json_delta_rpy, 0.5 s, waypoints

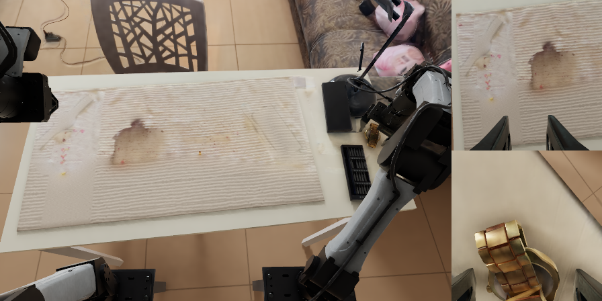R 397 -483 13, -2 2 -100, -66 -75 0, 71. L 282 278 323, 50 1 -87, 1 -100 0, 29. Camera 3 -2 728, 43 -5 -90, -2 -100 5

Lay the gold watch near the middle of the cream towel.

{"right": {"position": {"x": 1.0, "y": -0.9, "z": -2.9}, "rotation": {"roll": -0.6, "pitch": -0.4, "yaw": 1.0}, "grip": 0.32}, "left": {"position": {"x": 0.0, "y": 0.1, "z": -0.1}, "rotation": {"roll": -0.1, "pitch": 0.1, "yaw": 0.1}, "grip": 0.31}}
